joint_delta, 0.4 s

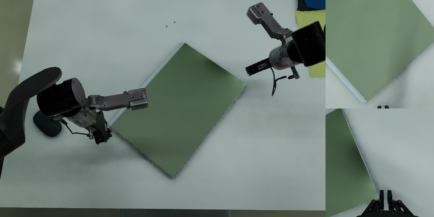R joints 58 41 -62 -71 66 67 7, 545 -215 67, 25 25 -93, 48 -87 -11, 7. L joints -58 56 76 -108 -11 60 -63, 348 193 62, -3 -18 -98, -97 -23 7, 6. Camera 138 4 864, 33 4 -94, 3 -100 -4

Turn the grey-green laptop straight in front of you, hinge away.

R557493407530553474500493 L465487549507490489501494
